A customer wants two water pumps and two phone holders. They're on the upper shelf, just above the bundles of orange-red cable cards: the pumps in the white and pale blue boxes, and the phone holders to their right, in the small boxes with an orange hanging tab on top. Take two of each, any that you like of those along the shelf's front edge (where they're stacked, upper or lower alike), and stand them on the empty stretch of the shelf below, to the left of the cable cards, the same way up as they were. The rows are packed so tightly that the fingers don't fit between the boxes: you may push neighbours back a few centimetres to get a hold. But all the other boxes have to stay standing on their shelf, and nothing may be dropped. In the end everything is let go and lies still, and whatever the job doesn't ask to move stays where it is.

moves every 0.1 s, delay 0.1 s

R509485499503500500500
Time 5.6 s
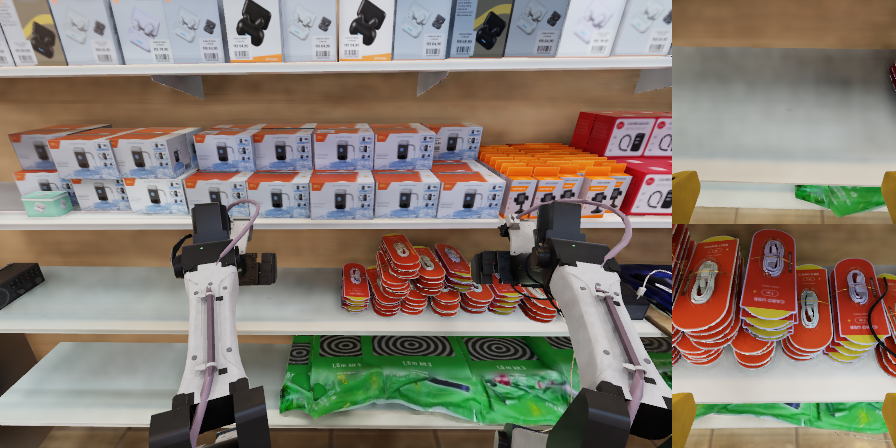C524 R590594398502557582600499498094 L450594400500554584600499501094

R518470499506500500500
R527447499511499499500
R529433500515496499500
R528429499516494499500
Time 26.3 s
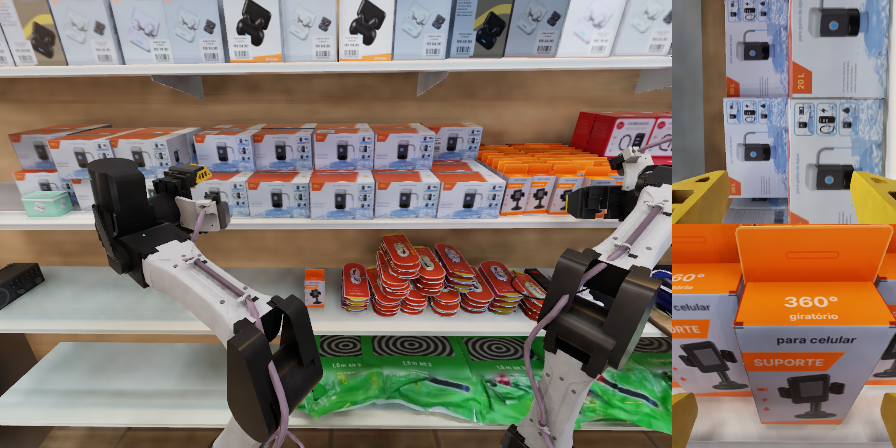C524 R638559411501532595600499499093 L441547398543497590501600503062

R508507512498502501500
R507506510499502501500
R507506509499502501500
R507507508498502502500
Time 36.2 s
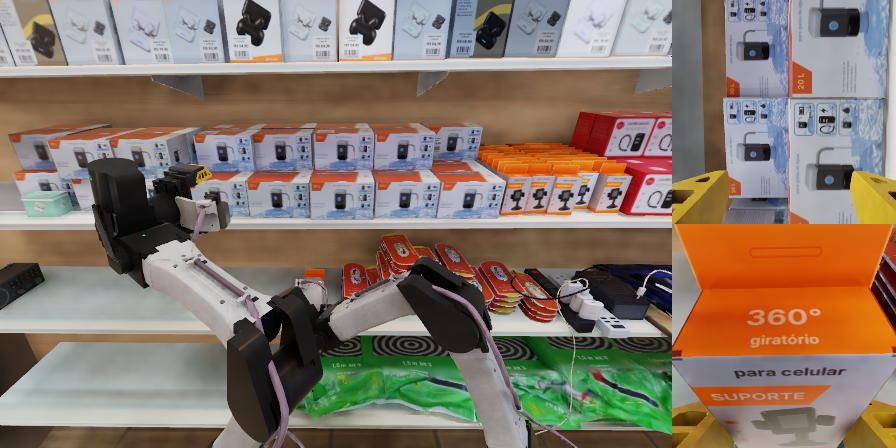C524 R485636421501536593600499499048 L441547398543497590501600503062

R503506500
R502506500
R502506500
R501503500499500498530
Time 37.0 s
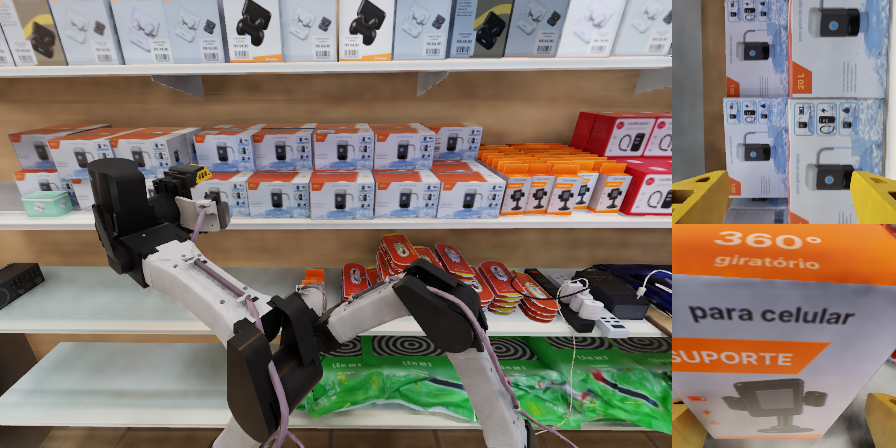C524 R488641420506539592600491497077 L441547398543497590501600503062

R487461457504495504500
R489453457505493503500
R496445468507491499500
R500439478509489496500
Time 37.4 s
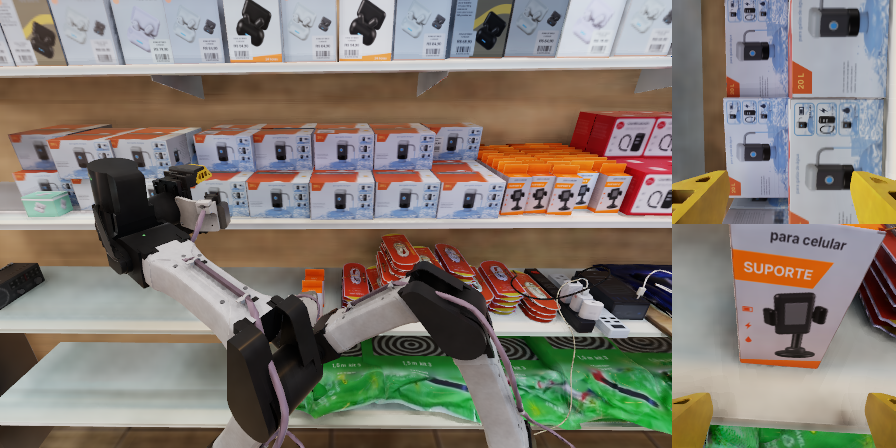C524 R486638409505539592599485501077 L441547398543497590501600503062

R504439483510486491500
R504441483510484486500
R503444482510483483496
R502445482510483481500
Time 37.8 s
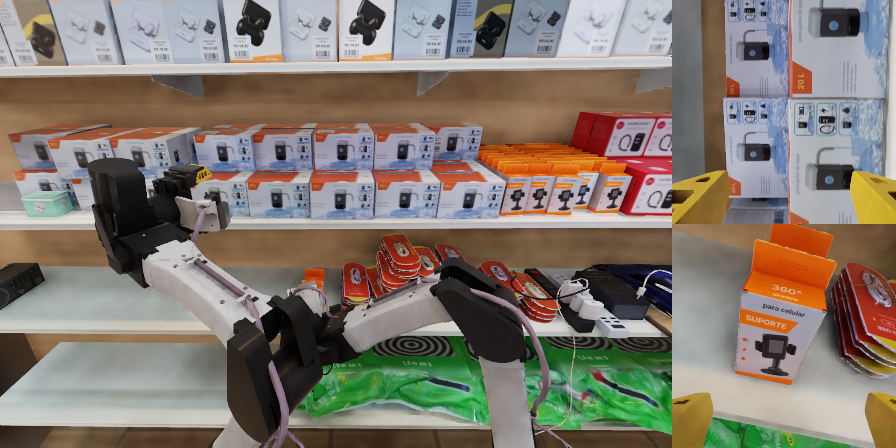C524 R489626405498532595596474511076 L441547398543497590501600503062

R503446481510483481495
R502446481511483481500
R502447480511482482500
R501448480511482481500
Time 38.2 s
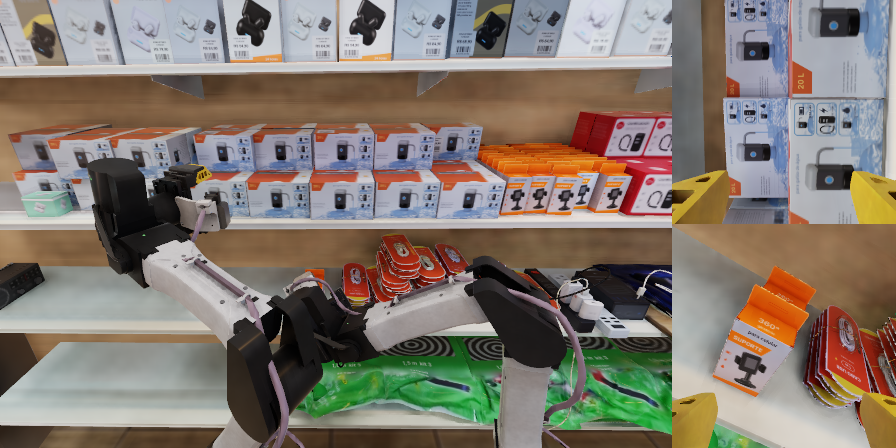C524 R492615402492525597585452519072 L441547398543497590501600503062

R502448480511482481500
R501447480512482481500
R502445481513483482500
R502443481513483482500
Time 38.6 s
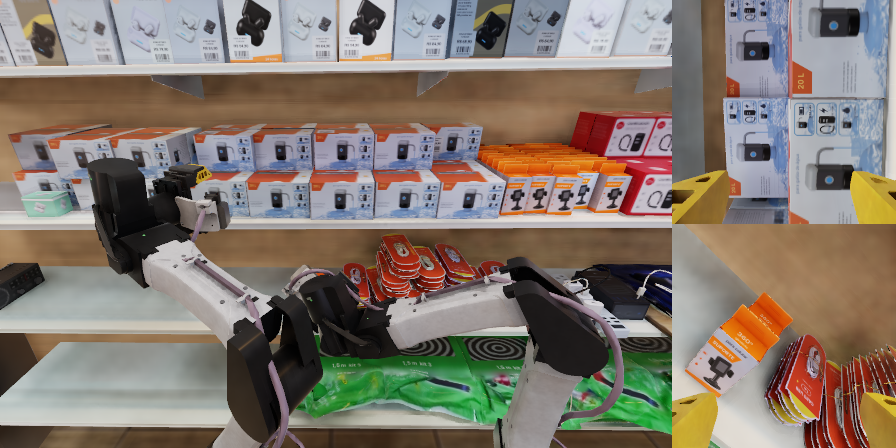C524 R494605399485519597569432524072 L441547398543497590501600503062

R502440482514483481494
R502438483514483481494
R503434485515483481495
R503428486516483483500
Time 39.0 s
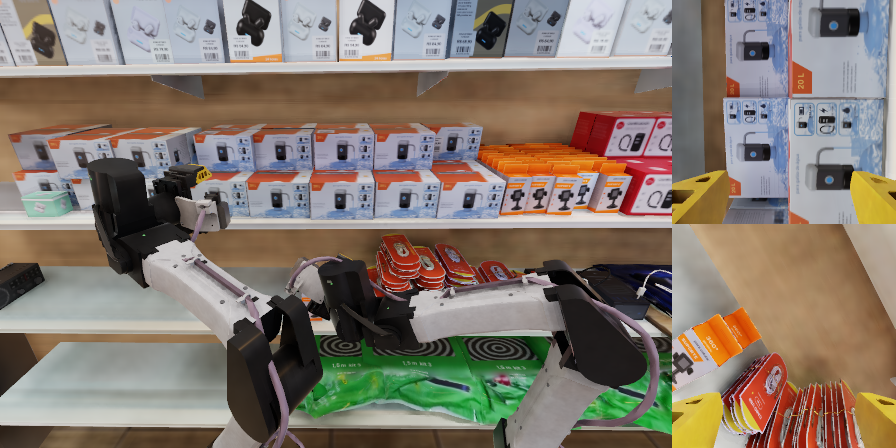C524 R497594396478514596547415523066 L441547398543497590501600503062

R503418488517483485500
R505414489518484486500
R508413491519485486500
R509415490519485486500
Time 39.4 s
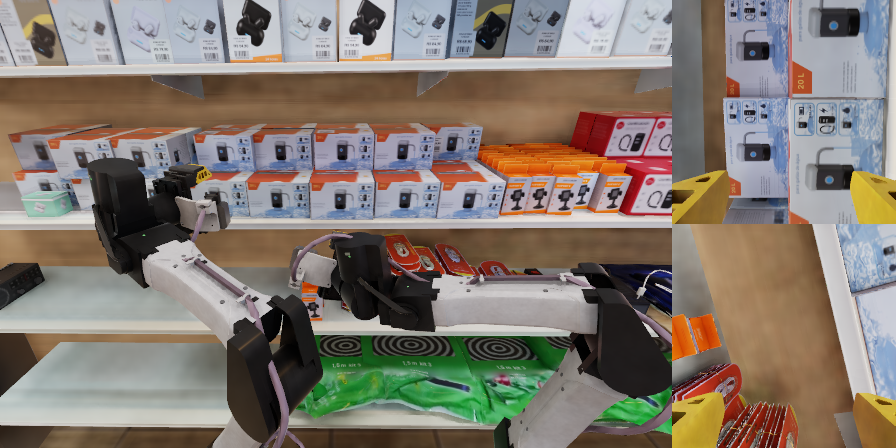C524 R497579395469510594522404517065 L441547398543497590501600503062

R510414491520486486495
R508430490515488493495
R510429490516488493500
R509437496513489496500
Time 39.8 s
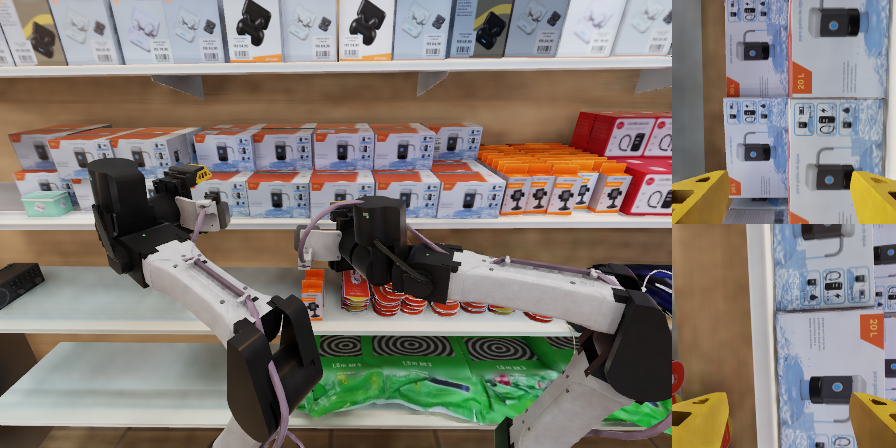C524 R499564396462505592501400506060 L441547398543497590501600503062

R508437503511491500500
R505449499508492503500
R501464493506492504500
R500472489504493504500
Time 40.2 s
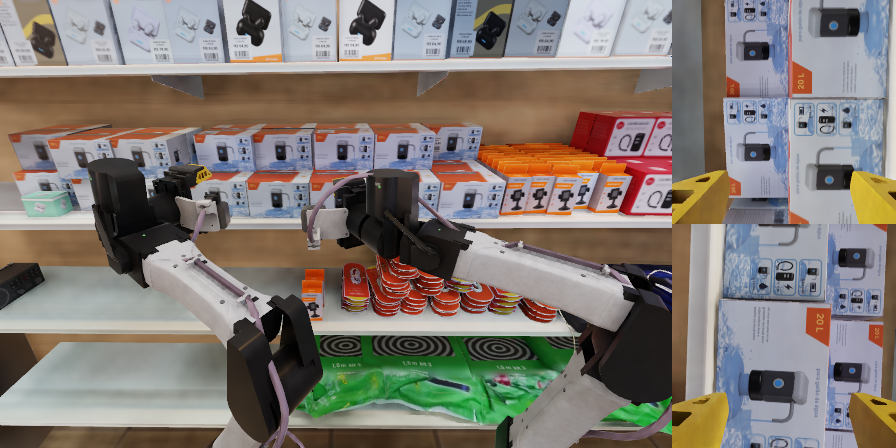C524 R501554399459502591494400500060 L441547398543497590501600503062

R502472489504494506500
R504471489504495507500
R504470489504495507500
R505473490504496507500
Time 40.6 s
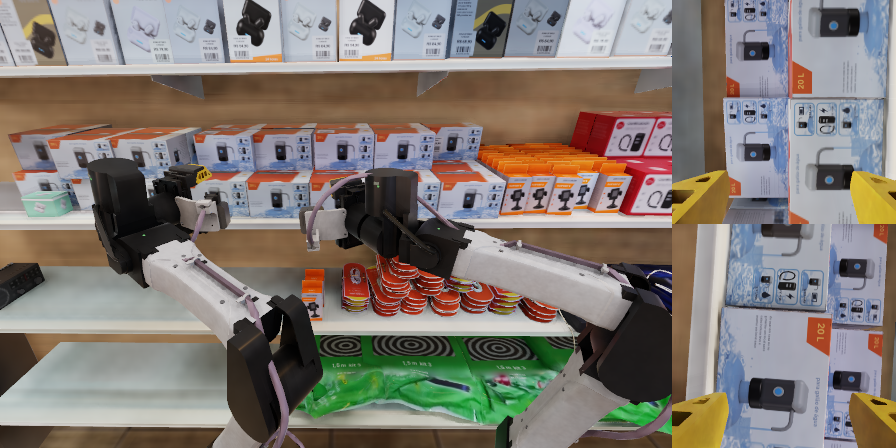C524 R499554399457502590493400499060 L441547398543497590501600503062

R506479492503497506500
R505486494502498504500
R502493496
R500498498
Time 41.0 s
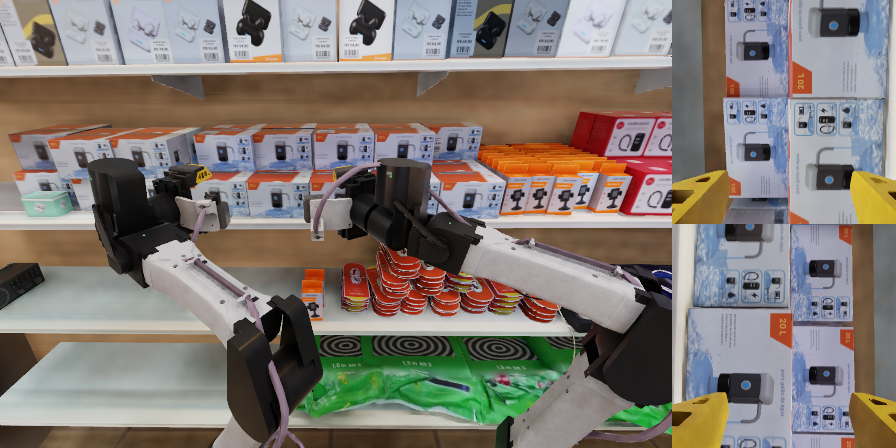C524 R501548397454497589498400496060 L441547398543497590501600503062

hold
hold
R498502511 L497500515500502500500
R497503521 L494500529500504500500
R495505528 L491498538500504501500
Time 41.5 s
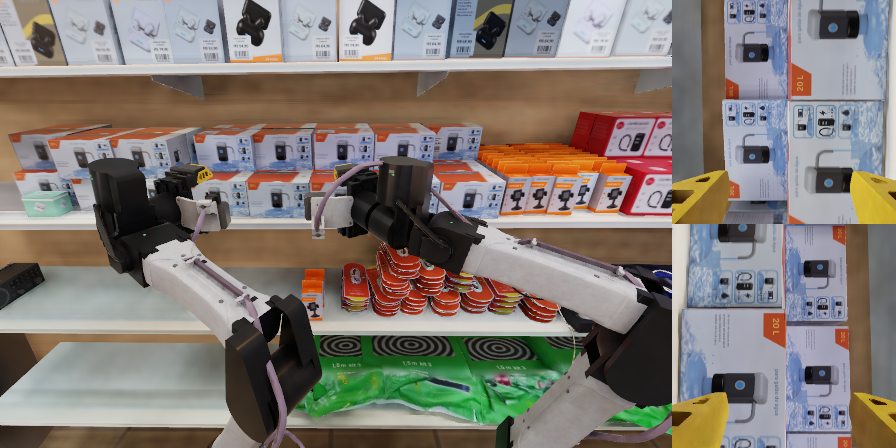C524 R501547398454496589500400495060 L441547400545497589501600503062

R492509534 L488497543501502502500
R489510537498499498500 L489496544502501503500
R490508529 L494492532503501504500
R492507524 L496492523503499504500
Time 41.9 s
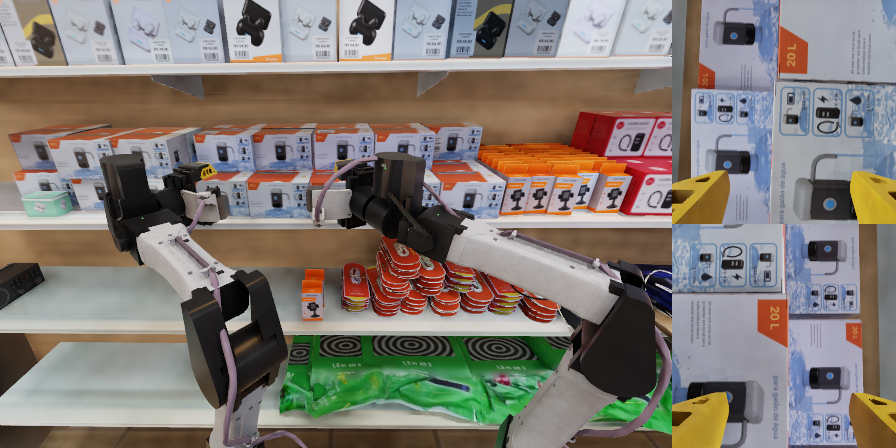C524 R501547408455496589499400495060 L438550414550498587504600500062

R494505521 L499492517503499504500
R496504524 L500492516503499503500
R497506526 L499493518502498502500
R498507529 L498495520502498502500
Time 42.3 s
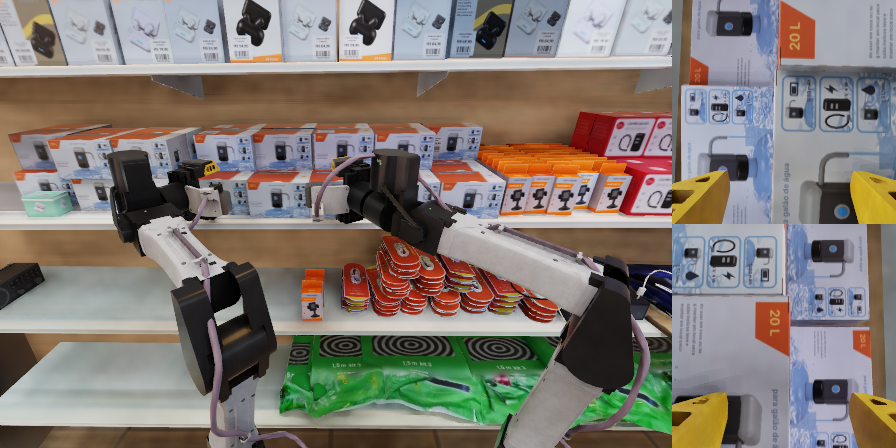C524 R499547413452496588499400495060 L438549418551498586502600501062

R499508532 L497495521502497502500
R500509530498503499500 L496496519502497502500
R502510529498504499500 L496497518502496502500
R503510525498505499500 L496497515502496502500
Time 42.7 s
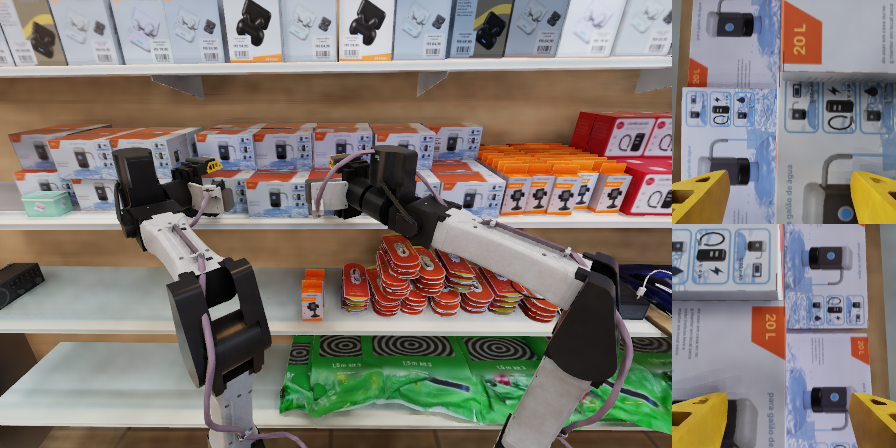C524 R498546417449496586499400495060 L438549421552498585502600501062

R503511522498505499500 L496497513502496502500
R501512512498506499470 L499499503502497502468
R499514502498506499470 L503500493501497502468
R495518503499506500475 L508507494501497502475
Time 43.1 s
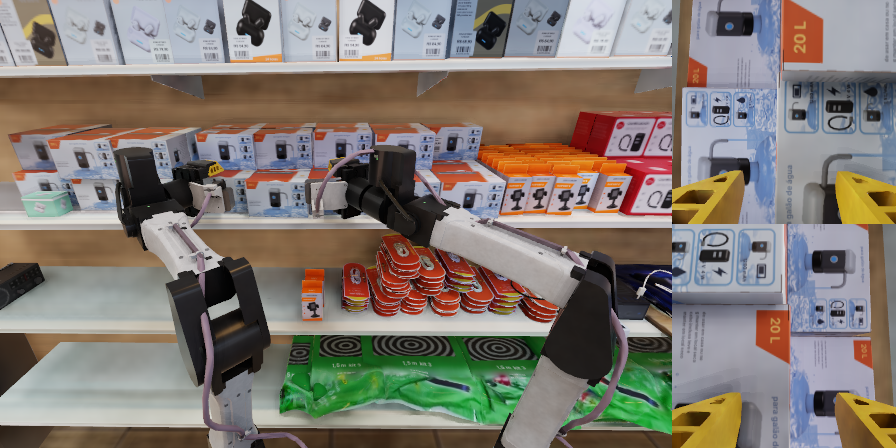C524 R498546417449496586499400495039 L438549422551498586502600501039

R492526505498506499490 L513511495501498502490
R489532506496505497495 L514512499502498502495
R488534507496504496500 L512511502
R487534508496503496500 L510510502
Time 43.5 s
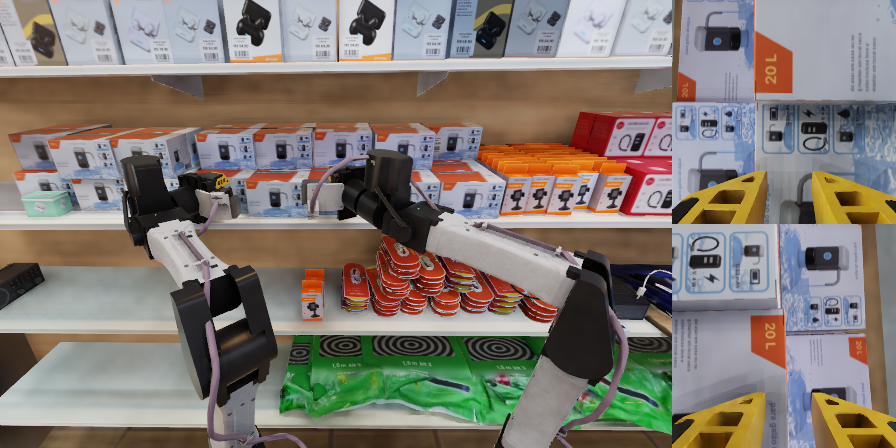C524 R497547417452492587502400492022 L442552420551498586501600501022

R487535508495503495500 L508508502
R487535507495502495500 L508506501
R487534508495502495500 L508505501
R489533508495502495500 L506503501
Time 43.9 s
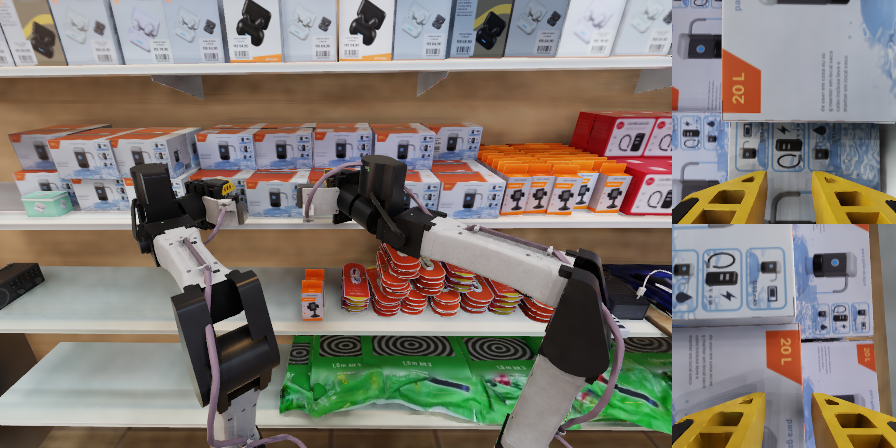C524 R495549417452492587503400492022 L444555421550498587502600501022

R489533508495502495500 L506503501
R489534508495503495500 L506503501
R490533508495503495500 L506502500
R491533508495503495500 L505500500
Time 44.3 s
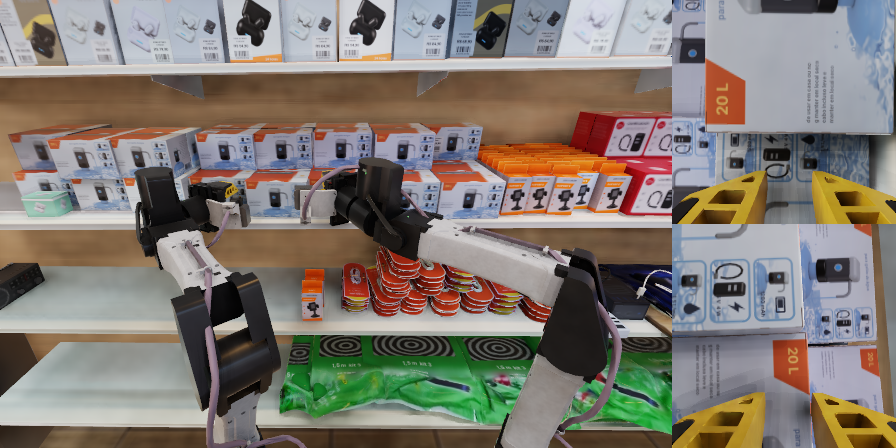C524 R493550418452491587503400492022 L445557421550498587502600501022

R493531508495502495500 L504499499
R493530508495502495500 L503499499
R493530508495502495500 L503499500
R493530508495502495500 L503499500
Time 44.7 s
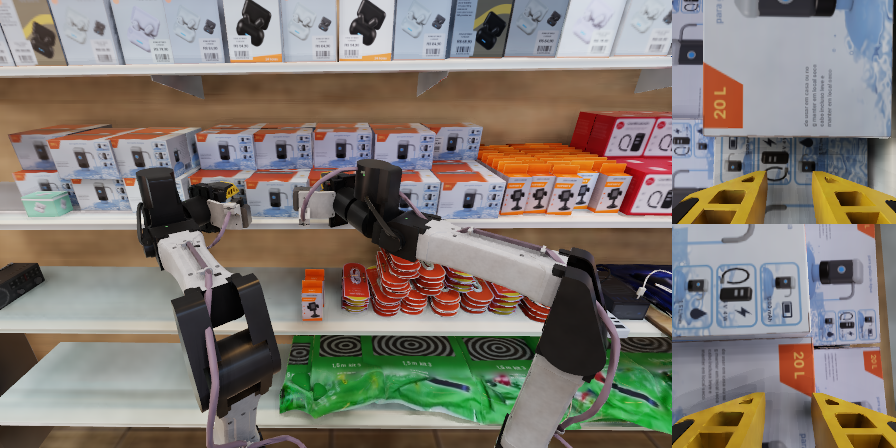C524 R493551418452492587503400492022 L445557421550498587501600501022

R494527508496502495500 L503499500
R497520507497502496500
R500511505498502498500
R502506505499502499500
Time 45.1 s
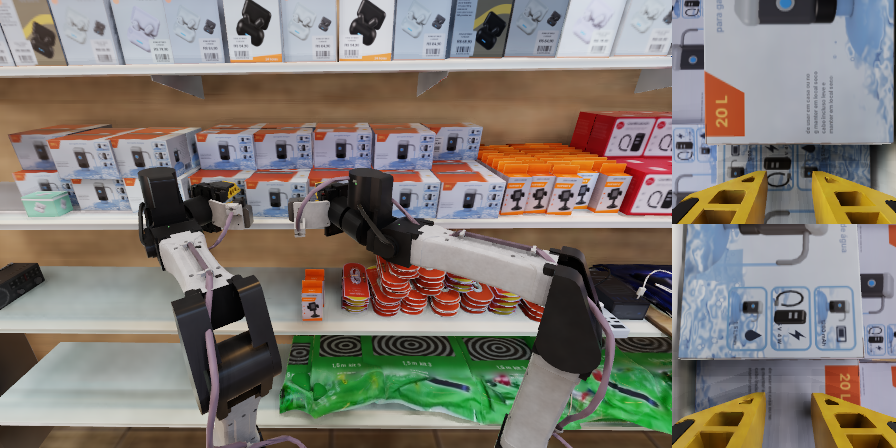C524 R490556418451496587500400495022 L446557421549498587500600503022

R502506504
R502505504
R497504509 L502501502
R491503514 L505501505
R482505511499500499500 L512500502500502500500
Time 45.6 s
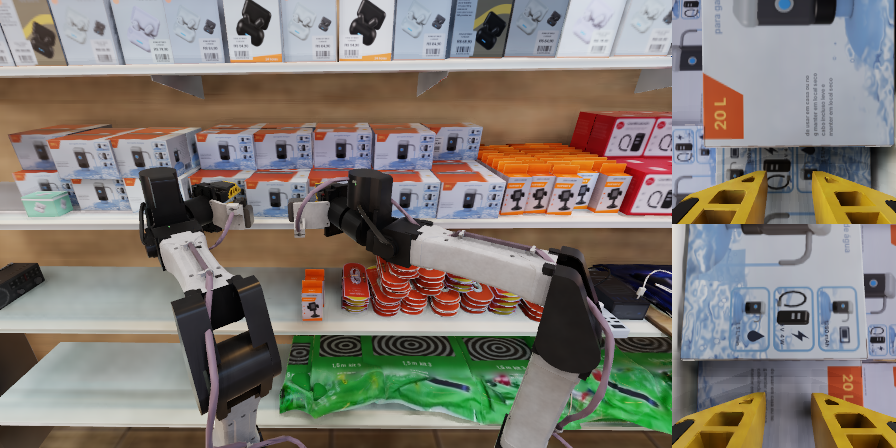C524 R490556418452496587500400495022 L447557421549498587500600503022

R475506506499497498500 L518499499500504500500
R474509500498494498500 L520499495500506500500
R477506496499492498500 L520498493500508501500
R480504496499492499500 L519498493500509501500
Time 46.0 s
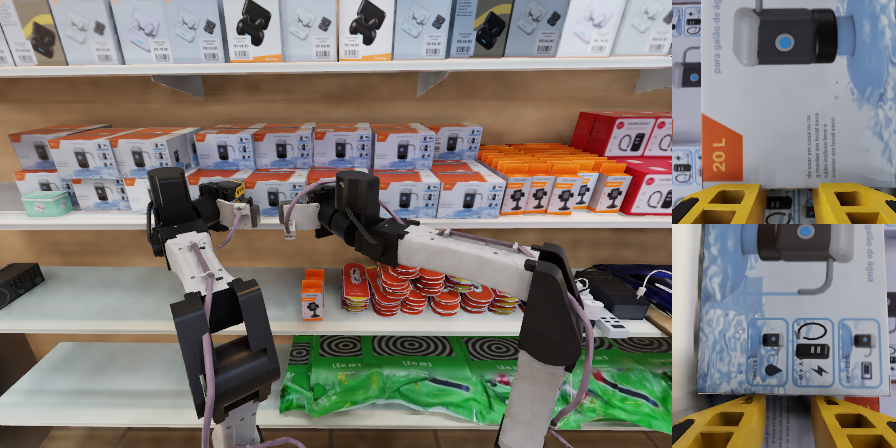C524 R485558419452498588498400496021 L450557422550497587500600503022

R481504496499492499500 L518498493500509501500
R481505486499492499500 L518499483500509501500
R482506476499492499500 L518500474500509501500
R484506479499493499500 L518500474500510501500
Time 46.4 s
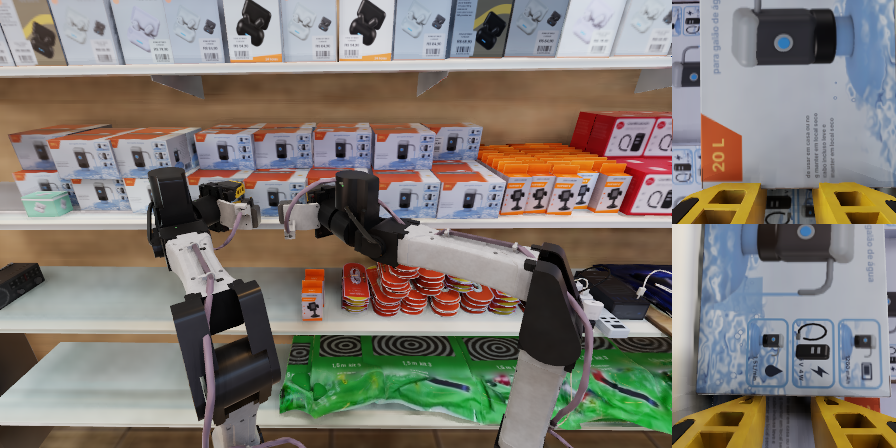C524 R485558419452498588498400496021 L450557421549497587500600503022

R484506473500492498500 L519498473500511501500
R484504467500490499500 L518499473499511501500
R483505464500489498500 L517500472499511500500
R482505465499489498500 L516499474500510501500
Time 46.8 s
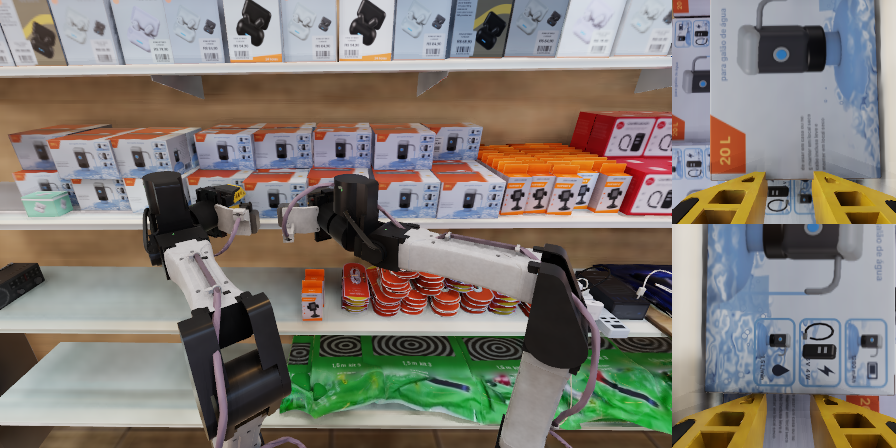C524 R486559417455497589498400496021 L450557415549497587499600503022

R482504468499489498500 L515499478500510500500
R481504469499489498500 L515499480499510500500
R481504472499488499500 L514500483499510499500
R485502475500490499500 L508501486498507499500
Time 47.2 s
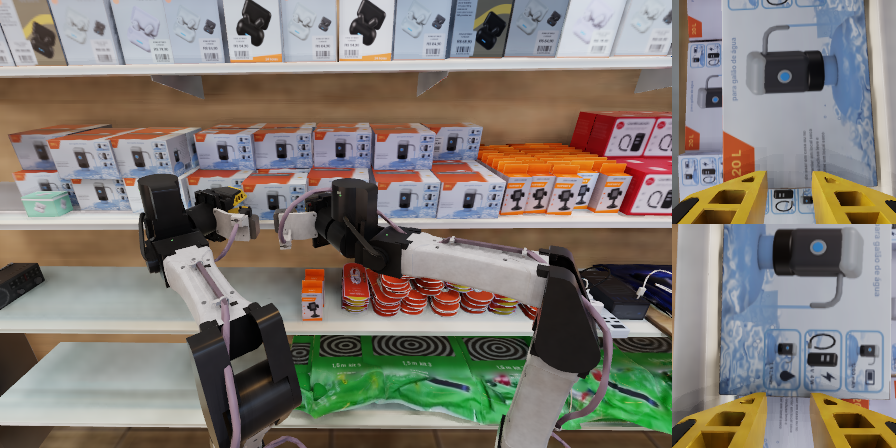C524 R484562411453500588496400497020 L453556410553497585497600506022

R494490480501493503500 L502504489497504498500
R497486481502494503500 L500504491497503497500
R498483482502494504500 L500503493497502498500
R499480484502494505500 L500503495497502497500
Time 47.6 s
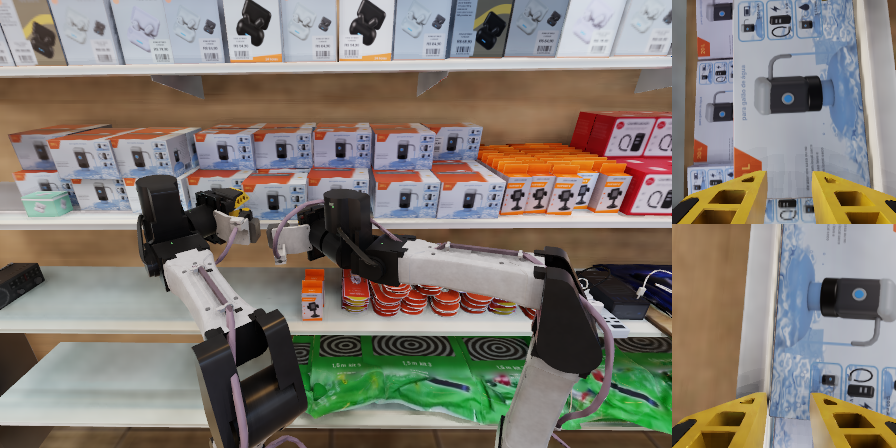C524 R481566409450503587492400499020 L455557407556497583497600506022

R501478485503495505500 L499502497498502498500
R501478486503495505500 L499501497
R501477486503495505500 L499501498498501498500
R501476486503495506500 L498502498497501497500
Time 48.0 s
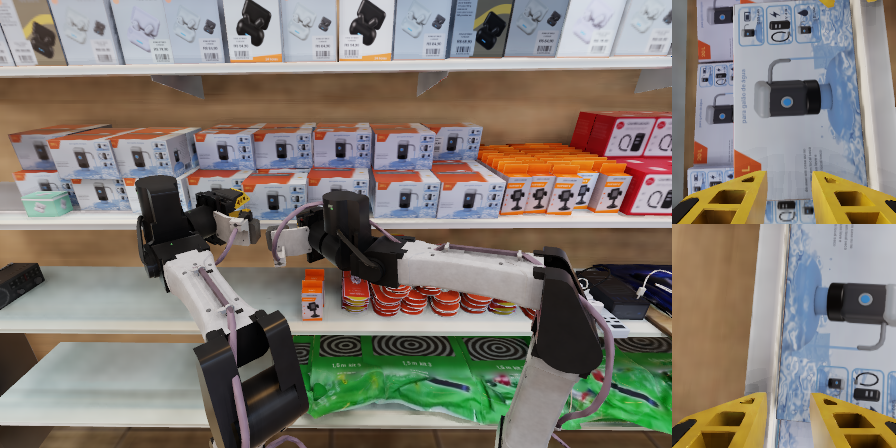C524 R481567408450504586492400500020 L455557406556497583497600506022

R502476488503496506500 L499501498498501498500
R503480491502497505500
R501488495501497503500
R499494498
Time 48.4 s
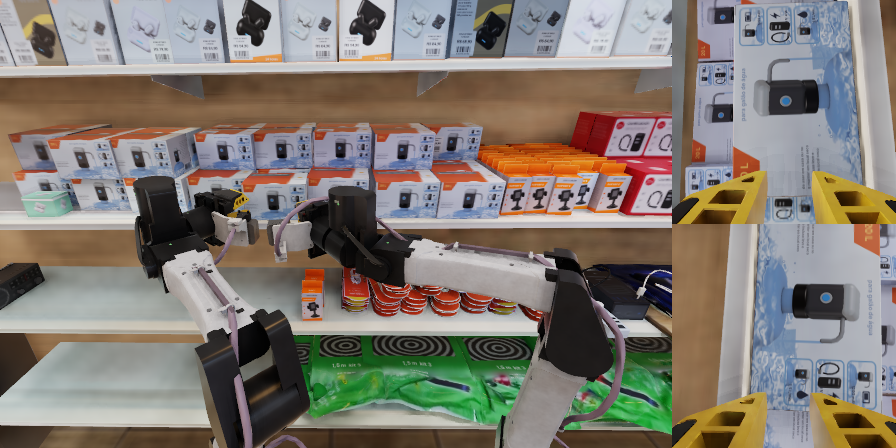C524 R481562405448500585496400497020 L455557406557497582498600504022

R498496499
R499497500
R500497501
R500497501
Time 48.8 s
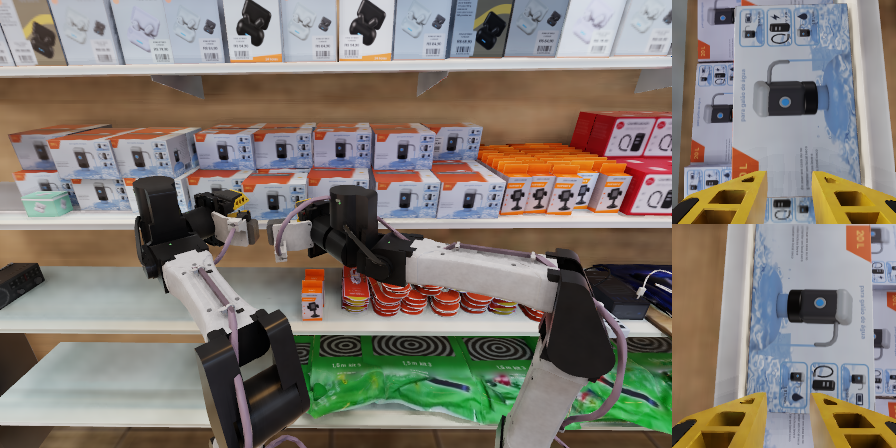C524 R481562405446500584496400497020 L455557406557498582499600504022

R500497501
R500498501
hold
hold
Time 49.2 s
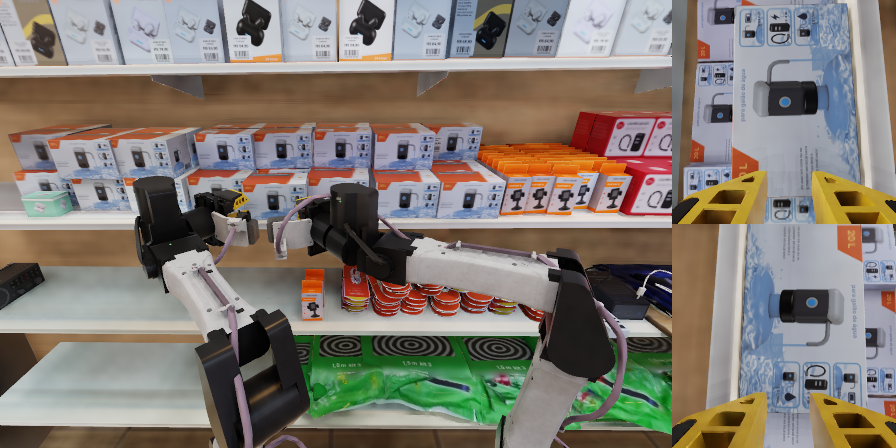C524 R481561405446499584497400497020 L455557406557498582499600504022

R500502501
R500502501
R500502501
hold
R500502501
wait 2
R512497509500504500500 L487499507500497499500
R525493516501507501500 L474499514499494498500
R535488521501509502500 L465498519499492498500
R533487518501508502500 L473496514500493499500
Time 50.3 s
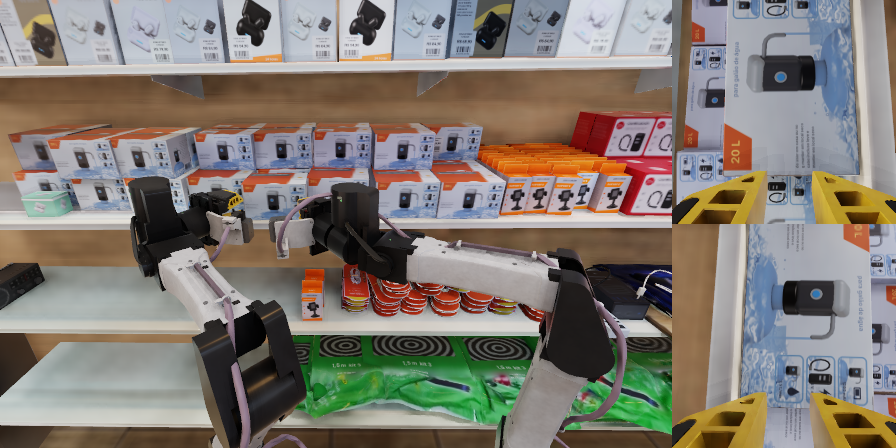C524 R483561407448499585497400497020 L450558409554498584500600502022

R517489522501505502500 L491494521501495500500
R500493528501502501500 L505492528502497501500
R494498530 L509493530502497501500
R483509518499498498500 L512496518502499502500
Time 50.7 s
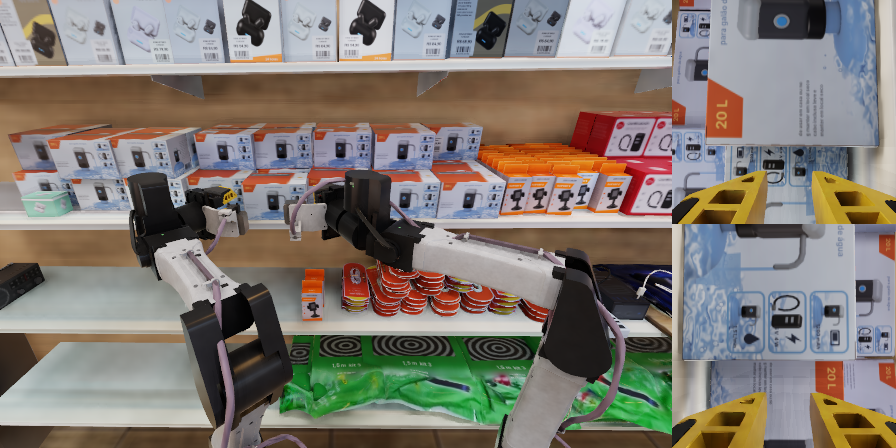C524 R489556414454496589499400496020 L447558416552498585502600501022

R478511505499495498500 L515495507502500503500
R481506499500495499500 L515494501503501503500
R484505496500494499500 L515491497504503504500
R484505494500493499500 L515491495504504504500
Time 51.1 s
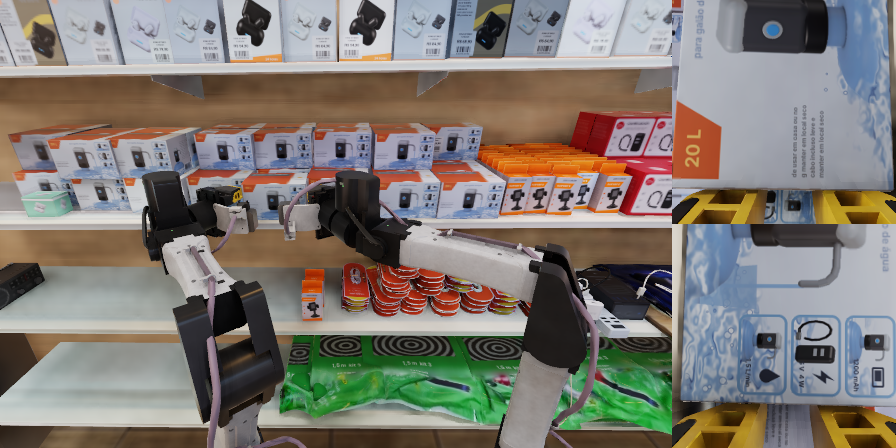C524 R486558418453498588498400497020 L450559419553499585503600499022

R481507492499492499500 L516490493505505504500
R479507491499491499500 L518490492505506504500
R477508490499490499500 L520490491505507504500
R476509489499489498500 L521491491504507504500
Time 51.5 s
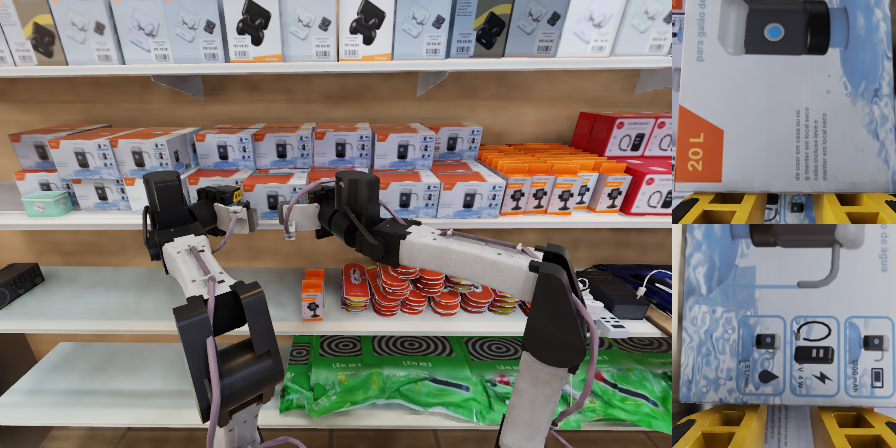C524 R486558418453498588498400497020 L450558419553499585502600500022

R474510487499488498500 L523491490504508504500
R471511486499487498500 L525490488504509504500
R472511486499487498500 L525490488504509504500
R472511486499487498500 L525490489504509504500
R472511486499487498500 L525490489504509504500
R472511486499487498500 L525490489504509504500
R472511486499488498500 L525490489504509504500
R472511486499488498500 L525490489504509503500
R472511486499487498500 L524491488504509503500
R471511486499487498500 L524491488503510503500
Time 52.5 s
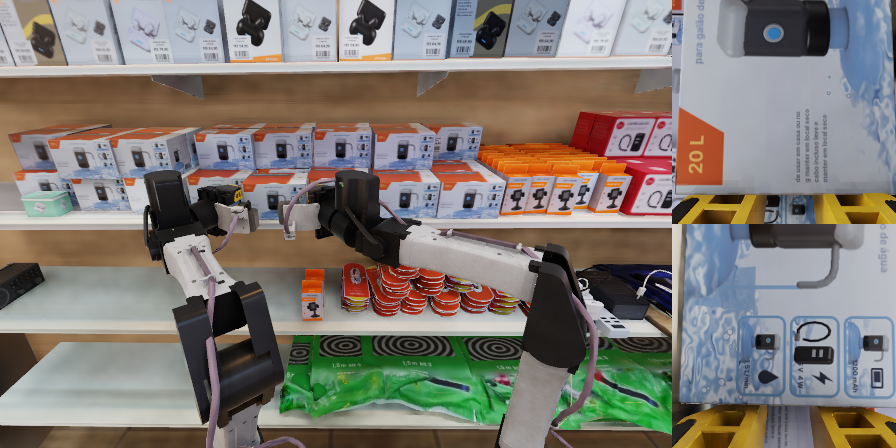C524 R486558418453498588498400497020 L450558419553499585501600501022

R471511486499487498500 L524491488503510503500
R472512479499487498500 L524492481503510503500
R472513474499487498500 L523493475503510503500
R472514470499487497500 L523493472503510503500
R473514469500487497500 L524495472503510503500
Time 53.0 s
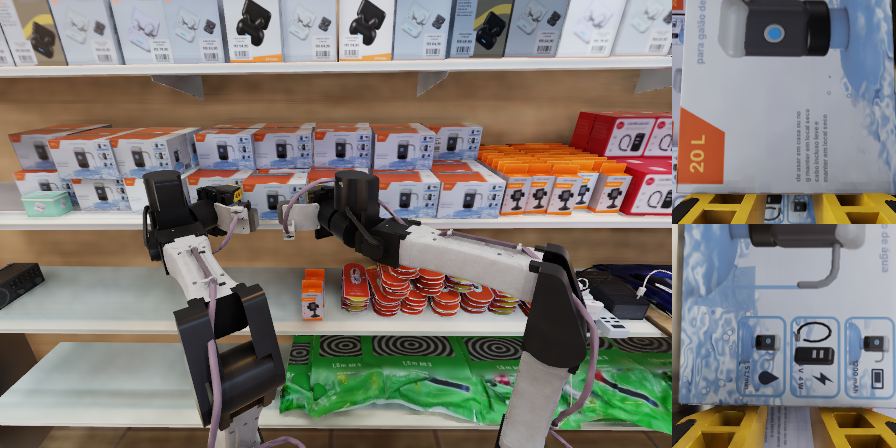C524 R486558417454498589498400497020 L450558418552498586501600501022

R473516469499487497500 L524498474502511503500
R473518470499487496500 L524500476501512502500
R473518471499486496500 L524500476501512502500
R474518471499486496500 L524500476502512502500
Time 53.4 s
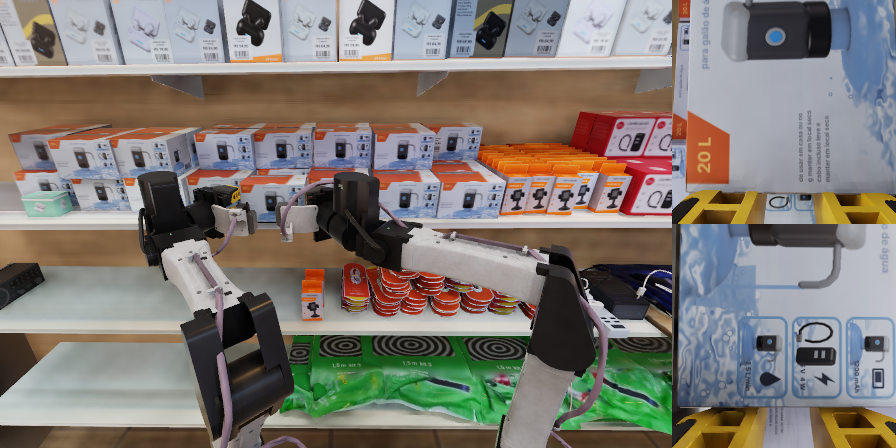C524 R486558414454498589499400497020 L450557414550498586500600502022

R473517471500486496500 L524500476502512502500
R473517474500486496500 L523500479501512502500
R473517477500486496500 L523499482501513502500
R473516478499486496500 L523499484501513502500
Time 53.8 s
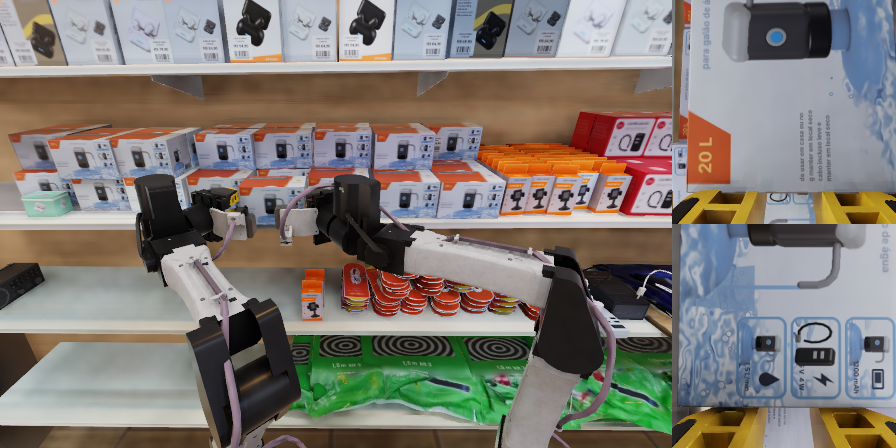C524 R486558412454498589499400497020 L450557411550497586500600503022

R473516479499486496500 L523499485501512502500
R473516479499486496500 L523499486501512502500
R473516479499486496500 L523499486501512502500
R473516479499486496500 L523499486501512502500
R473516479499486496500 L523499486501512502500
R481514479500488497500 L514500485501509502500
R490513479500490497500 L506501485500507501500
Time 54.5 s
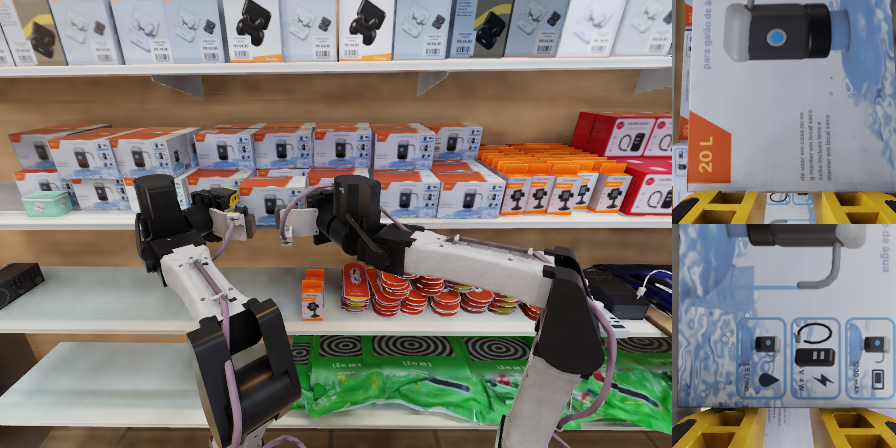C524 R486558411454498589499400497020 L450557411551498586500600503022

R504510483500494498508 L492502488500503500500
R518504490501498499508 L477503494500498499500
R530500497501503499505 L465506501498493497500
R522500485502502500540 L465510493496489495500
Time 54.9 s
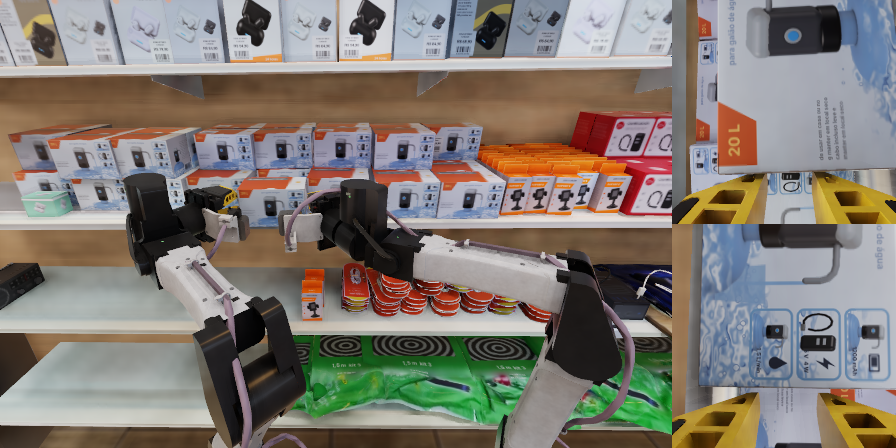C524 R488559408451498587499400497028 L448556408553497585497600506022

R512504472503501499540 L471507481497487496500
R502510463503500497540 L479503469499486497500
R485515466506498494527 L482498472499487497500
R476517475509498493516 L478493479499489496500
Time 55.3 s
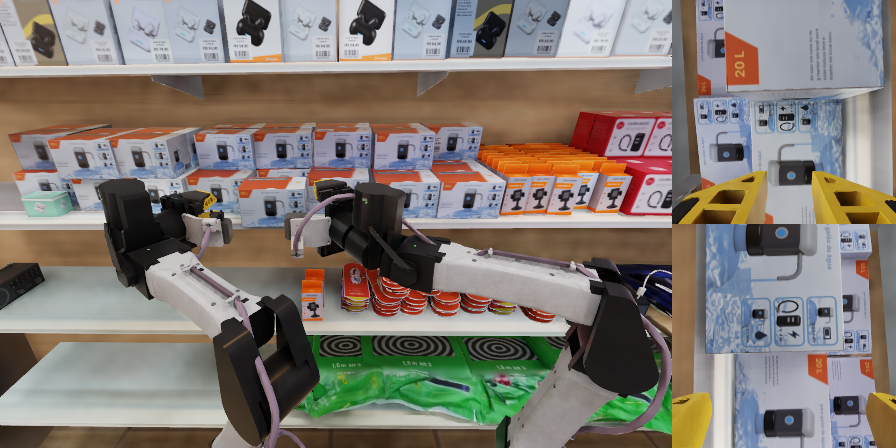C524 R490557398449493586502400493084 L439556401541497591497600505022

R472520482510498491500 L474492486498489495500
R464529487511498487500 L473485491499490496500
R463532491511498485500 L475481494499491497500
R466531494510498485500 L476483496499492497500
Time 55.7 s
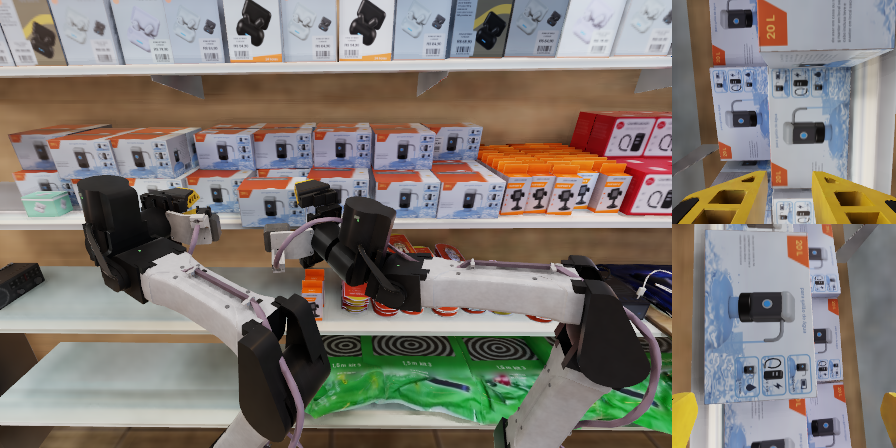C524 R481556392445483582503402482093 L433552396531497595499600504022

R471527495509498487500 L478487497500492498500
R477522495507498489500 L482491498500493499500
R481517499505498491500 L485494499500495498500
R484512502503498493500 L487496500500496499500
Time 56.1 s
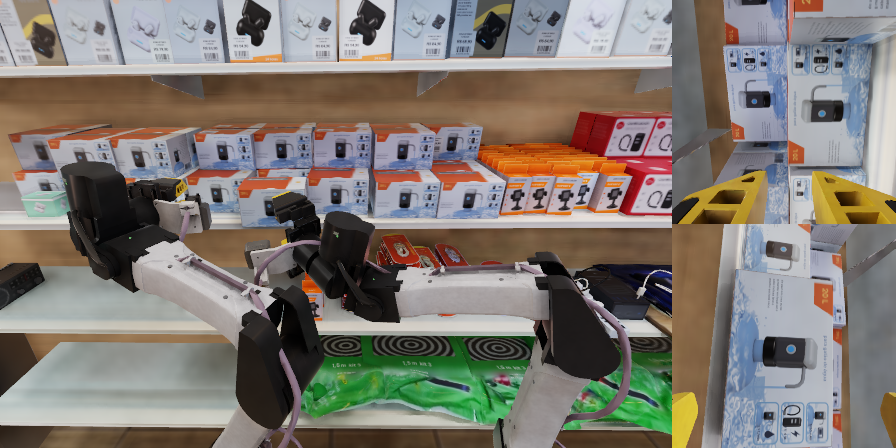C524 R473561391443482580494403475093 L429547395527497596500600503022

R486506504502498495500 L488498500500496499500
R489501505502499497500 L489498500500496499500
R490499505502499498500 L489498500500496499500
R490501506502499498500 L489498500500496499500
